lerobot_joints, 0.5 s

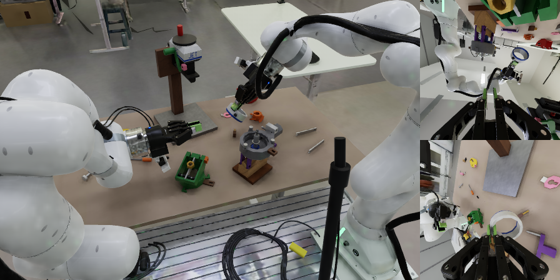R joints 3 -3 13 -128 50 122 -37, 474 -121 171, -7 66 -75, 41 -66 -63, 9. L joints -17 -16 0 -160 -108 98 -46, 338 59 227, 6 -100 7, 98 4 -22, 19. Camera -397 231 834, 72 -21 -66, -28 -96 0
{"right_j1.pos": 2.7, "right_j2.pos": -2.8, "right_j3.pos": 12.5, "right_j4.pos": -127.5, "right_j5.pos": 50.2, "right_j6.pos": 121.7, "right_j7.pos": -36.8, "right_grip.pos": 10, "left_j1.pos": -16.9, "left_j2.pos": -15.8, "left_j3.pos": -0.2, "left_j4.pos": -159.6, "left_j5.pos": -107.7, "left_j6.pos": 97.6, "left_j7.pos": -46.3, "left_grip.pos": 21}

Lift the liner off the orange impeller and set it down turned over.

{"right_j1.pos": 3.6, "right_j2.pos": -7.1, "right_j3.pos": 12.3, "right_j4.pos": -133.5, "right_j5.pos": 66.8, "right_j6.pos": 118.2, "right_j7.pos": -44.9, "right_grip.pos": 0, "left_j1.pos": -16.9, "left_j2.pos": -15.8, "left_j3.pos": -0.2, "left_j4.pos": -159.6, "left_j5.pos": -107.7, "left_j6.pos": 97.6, "left_j7.pos": -46.3, "left_grip.pos": 21}
